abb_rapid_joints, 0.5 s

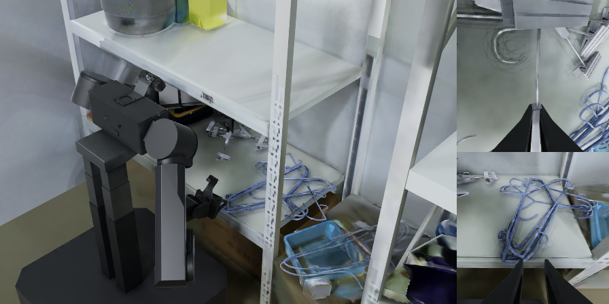R joints 40 35 34 -134 -7 -46 14, 194 -213 112, 91 2 -41, 2 -100 0, 23. L joints 57 -16 -61 72 89 72 -58, 542 93 97, 14 -23 -96, 47 -84 27, 7. Camera -833 -1286 1410, 57 57 -59, 71 -70 0
T_ROB_R: MoveAbsJ [40.2,34.9,34.2,-134.3,-7.2,-46.3,14.3], vmax, fine, tool0;
T_ROB_R: g_MoveTo 23.3;
T_ROB_L: MoveAbsJ [57.4,-15.9,-60.9,72.1,88.9,72.3,-58.0], vmax, fine, tool0;
T_ROB_L: g_MoveTo 7.4;

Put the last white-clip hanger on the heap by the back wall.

T_ROB_R: g_MoveTo 24.1;
T_ROB_L: MoveAbsJ [53.4,-8.8,-40.0,60.5,87.4,77.2,-42.2], vmax, fine, tool0;
T_ROB_L: g_MoveTo 0.0;
